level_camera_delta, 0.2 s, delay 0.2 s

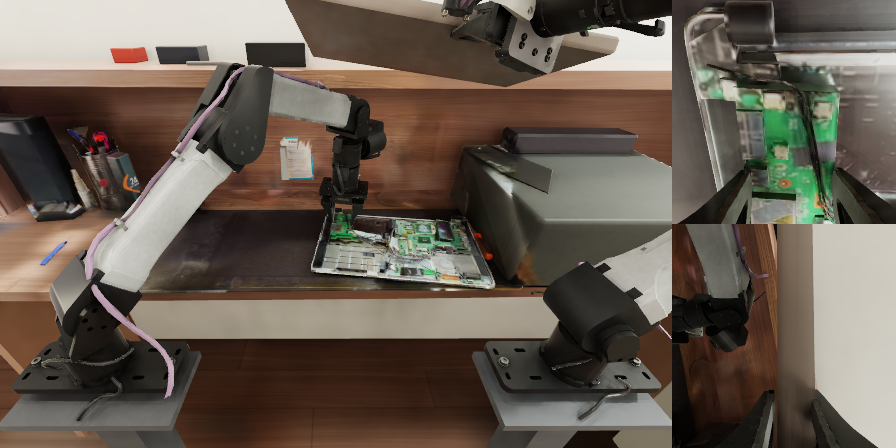R 137 -3 389, -45 18 88, 18 -94 29, 17. L 15 382 616, -4 100 6, 99 5 -13, 40. Camera 417, 0 54 84, 100 0 0

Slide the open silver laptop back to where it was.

R500500500500500500483 L499486490500500504489
